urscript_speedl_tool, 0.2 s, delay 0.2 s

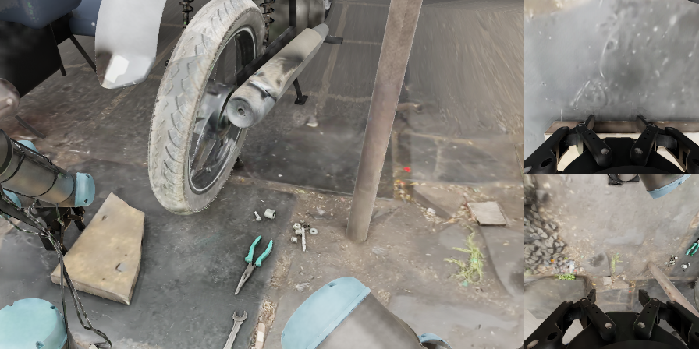R 529 502 597, 13 87 47, -97 1 25, 87. L -520 918 830, 19 98 -4, 22 0 98, 88. Camera 928, 0 63 78, 100 0 0

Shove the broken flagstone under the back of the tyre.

speedl(in_tool([0.000, 0.000, 0.000, 0.00, 0.00, 0.00]), a=5) # right
rq_move(0) # right
speedl(in_tool([-0.013, -0.002, 0.000, 0.00, 0.00, 0.00]), a=5) # left
rq_move(0) # left
